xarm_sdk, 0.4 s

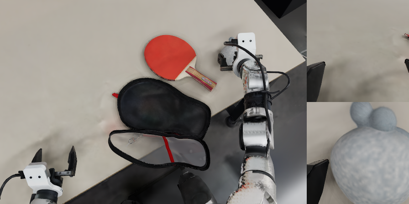R 353 -442 38, 65 -34 -68, -48 -88 -1, 81. L 362 139 84, 81 -50 -31, -49 -86 11, 82. Camera 110 3 844, 29 -18 -94, -54 -84 0
right.set_servo_cartesian([353.4, -442.4, 37.8, -178.8, -46.9, -29.3])
right.set_gripper_position(836)
left.set_servo_cartesian([362.4, 138.9, 84.4, 159.7, -70.7, -10.6])
left.set_gripper_position(850)

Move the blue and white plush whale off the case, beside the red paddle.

right.set_servo_cartesian([340.1, -437.1, 51.9, -179.4, -47.4, -28.9])
right.set_gripper_position(845)
left.set_servo_cartesian([362.4, 138.9, 84.5, 159.7, -70.7, -10.6])
